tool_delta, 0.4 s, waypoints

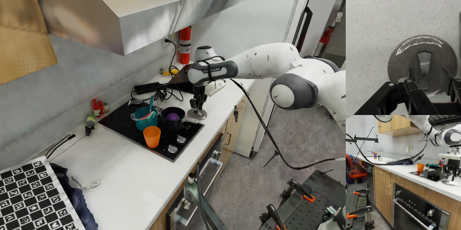R 142 686 948, 0 100 -1, -66 -1 -75, 40. Camera 722, 0 61 80, 100 -1 0

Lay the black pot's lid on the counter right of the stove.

R498499512502500502499
